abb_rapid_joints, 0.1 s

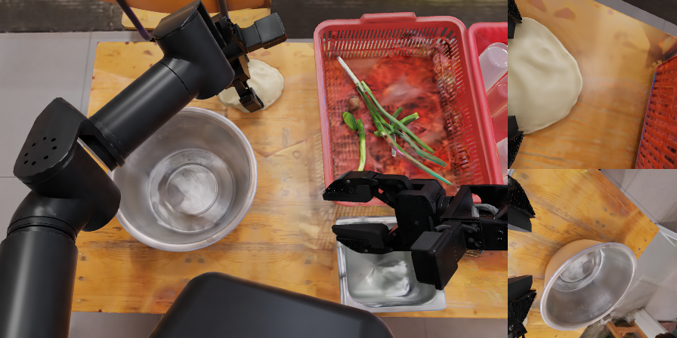R joints 51 -80 -38 -148 -17 1 43, 271 -101 203, 13 76 -63, 80 29 52, 47. L joints -70 11 -74 -56 14 50 -51, 594 31 5, 14 -32 -94, -95 -30 -4, 71. Camera 142 6 852, 29 2 -96, 1 -100 -2
T_ROB_R: MoveAbsJ [51.5,-79.6,-38.3,-147.7,-16.6,1.4,42.8], vmax, fine, tool0;
T_ROB_R: g_MoveTo 46.7;
T_ROB_L: MoveAbsJ [-70.1,11.3,-73.7,-55.6,14.2,50.0,-51.3], vmax, fine, tool0;
T_ROB_L: g_MoveTo 71.1;

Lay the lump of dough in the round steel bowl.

T_ROB_R: g_MoveTo 47.4;
T_ROB_L: MoveAbsJ [-70.4,11.9,-73.6,-57.1,14.4,51.1,-51.4], vmax, fine, tool0;
T_ROB_L: g_MoveTo 30.1;
